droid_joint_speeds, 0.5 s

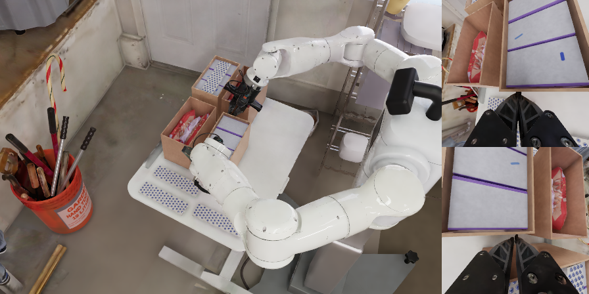R joints -24 -47 19 -93 -1 37 59, 521 -81 120, 34 32 -88, 93 2 36, 0. L joints -11 -40 32 -93 -42 16 -31, 515 142 124, 35 -40 -85, -93 -3 -37, 0. Camera 144 737 1211, 26 -51 -82, -89 -45 0

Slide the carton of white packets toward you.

[-0.06, 0.02, 0.00, -0.17, -0.01, 0.15, -0.04, 1.00, 0.07, 0.05, -0.09, -0.18, 0.04, 0.15, 0.08, 1.00]
